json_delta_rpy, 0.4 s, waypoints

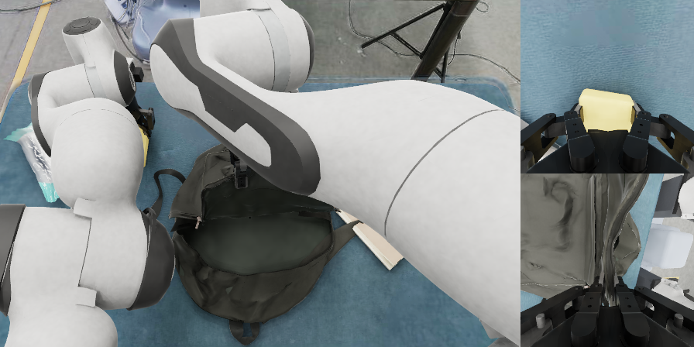R 488 26 255, -45 1 -89, -88 -17 44, 9. L 706 327 17, -14 0 -99, -2 -100 0, 54. Camera 242 -20 847, 39 2 -92, 2 -100 -1

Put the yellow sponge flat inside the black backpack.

{"right": {"position": {"x": 0.0, "y": 0.0, "z": 0.2}, "rotation": {"roll": 0.0, "pitch": 0.0, "yaw": -0.1}, "grip": 0.00}, "left": {"position": {"x": -2.2, "y": -9.0, "z": 27.1}, "rotation": {"roll": 0.2, "pitch": 0.5, "yaw": 0.0}, "grip": 0.17}}
